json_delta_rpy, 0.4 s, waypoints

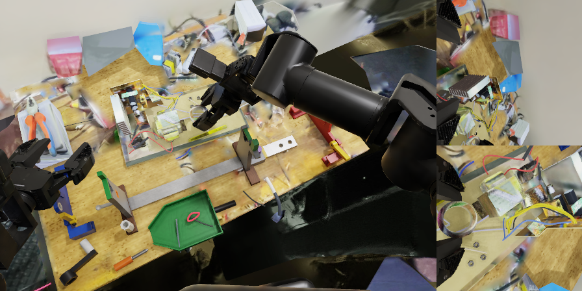R 588 -16 71, 22 51 -83, 90 -44 -4, 50. L 497 274 220, 85 -32 -42, -34 -94 4, 75. Camera 157 24 823, 40 -9 -91, -21 -98 0

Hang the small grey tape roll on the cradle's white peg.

{"right": {"position": {"x": -75.3, "y": 49.8, "z": 99.8}, "rotation": {"roll": 14.8, "pitch": 14.9, "yaw": -12.6}, "grip": 0.08}, "left": {"position": {"x": -75.1, "y": -108.5, "z": 31.0}, "rotation": {"roll": 0.0, "pitch": -12.0, "yaw": -23.9}, "grip": 0.92}}
